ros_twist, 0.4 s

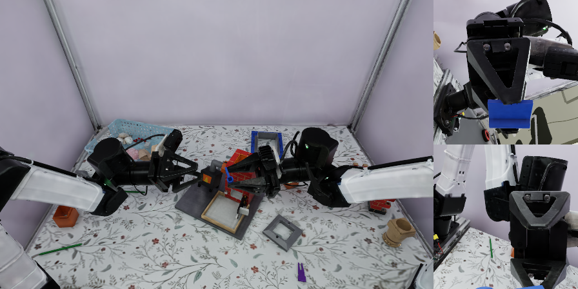R 204 -11 260, -16 99 0, 93 15 35, 35. L 222 77 256, -8 -99 10, -36 12 92, 61. Camera -184 17 678, 77 1 -64, 1 -100 -1

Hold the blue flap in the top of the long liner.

right_twist: {linear: {x: -0.001, y: 0.000, z: 0.002}, angular: {x: 0.01, y: -0.01, z: 0.02}}
right_gripper: {position: 0.023}
left_twist: {linear: {x: 0.009, y: -0.057, z: 0.001}, angular: {x: 0.03, y: 0.02, z: 0.08}}
left_gripper: {position: 0.069}
